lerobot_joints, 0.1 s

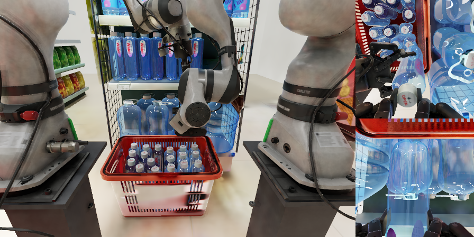R joints 27 43 29 -151 -129 87 -6, 368 -68 444, 95 0 -31, -1 100 -1, 58. L joints -14 11 -31 -137 -8 154 -124, 361 -70 565, -2 -20 -98, 100 -7 0, 32. Camera -424 -3 735, 92 -2 -39, -2 -100 1
{"right_j1.pos": 26.8, "right_j2.pos": 43.1, "right_j3.pos": 29.0, "right_j4.pos": -150.8, "right_j5.pos": -128.9, "right_j6.pos": 87.0, "right_j7.pos": -5.7, "right_grip.pos": 65, "left_j1.pos": -14.0, "left_j2.pos": 10.8, "left_j3.pos": -31.5, "left_j4.pos": -137.0, "left_j5.pos": -7.6, "left_j6.pos": 153.8, "left_j7.pos": -124.2, "left_grip.pos": 36}

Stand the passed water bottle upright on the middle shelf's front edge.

{"right_j1.pos": 26.8, "right_j2.pos": 43.6, "right_j3.pos": 28.9, "right_j4.pos": -149.9, "right_j5.pos": -128.5, "right_j6.pos": 87.6, "right_j7.pos": -6.1, "right_grip.pos": 20, "left_j1.pos": -14.1, "left_j2.pos": 10.9, "left_j3.pos": -31.7, "left_j4.pos": -136.9, "left_j5.pos": -7.8, "left_j6.pos": 153.9, "left_j7.pos": -123.9, "left_grip.pos": 7}
